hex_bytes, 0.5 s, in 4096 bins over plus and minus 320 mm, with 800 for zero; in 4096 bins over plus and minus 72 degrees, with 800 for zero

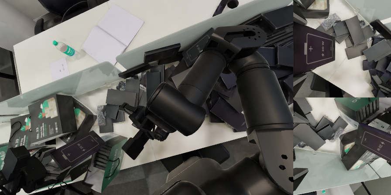R -179 530 -23, -78 62 9, -41 -61 68, 86. L -396 450 -180, 26 95 16, 81 -13 -57, 92. Camera 877, -18 98 9, 98 18 0

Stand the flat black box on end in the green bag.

70A84783766D77F50555B4F867B6FD8AD72052930F
